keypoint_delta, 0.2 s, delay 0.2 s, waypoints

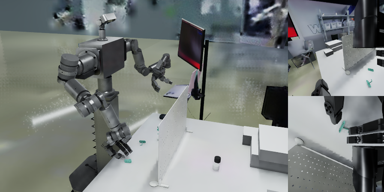R -116 957 1545, 60 73 -32, -57 11 -81, 46, tips -107 -45 147, -124 -93 146, -100 -110 145, -51 -80 42, -35 -101 42. L 196 675 2187, 87 39 -31, -19 -32 -93, 168, tips -105 4 160, -204 187 112, -182 211 113, -47 84 41, -29 104 40. Camera 1015, 0 34 94, 100 0 0

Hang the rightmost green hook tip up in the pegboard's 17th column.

R498504499505493505519491507t500500500m500500500r500500499l500500499 Lt500500500i501499501m501499501r499500498l500500499
